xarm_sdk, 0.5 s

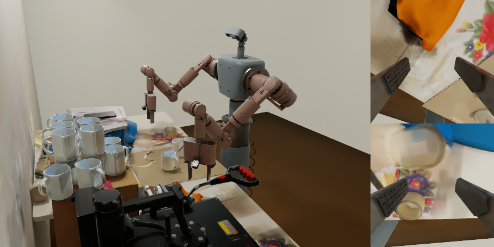R 435 -413 107, 2 -1 -100, -2 -100 1, 82. L 423 435 100, 1 3 -100, 70 -71 -1, 82. Camera 940 1681 858, -32 -88 -34, -94 34 0
right.set_servo_cartesian([435.0, -412.7, 107.1, 179.7, -1.2, -0.9])
right.set_gripper_position(846)
left.set_servo_cartesian([422.9, 435.1, 99.5, -179.3, -1.3, 44.6])
left.set_gripper_position(846)

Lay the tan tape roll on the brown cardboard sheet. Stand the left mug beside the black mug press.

right.set_servo_cartesian([374.7, -389.4, 96.2, 179.7, 4.8, 3.4])
right.set_gripper_position(444)
left.set_servo_cartesian([436.9, 350.7, 115.2, -179.4, -1.0, 32.3])
left.set_gripper_position(403)
